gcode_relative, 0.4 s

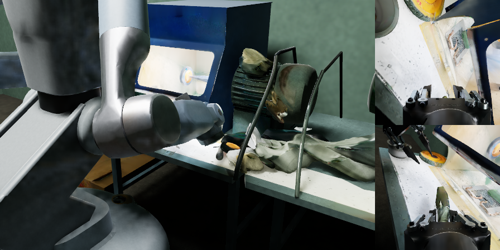R 321 -93 41, 53 70 -48, 85 -42 32, 26. L 328 70 83, 66 -45 -61, 52 -32 79, 45. Camera -551 -756 516, 76 54 -38, 58 -82 0

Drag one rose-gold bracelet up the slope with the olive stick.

T1 G91 G1 X5.3 Y39.3 Z7.5 A-6.1 B-13.6 C1.3 S0.0
T2 G91 G1 X0.0 Y0.0 Z0.0 A0.0 B0.0 C0.0 S43.6
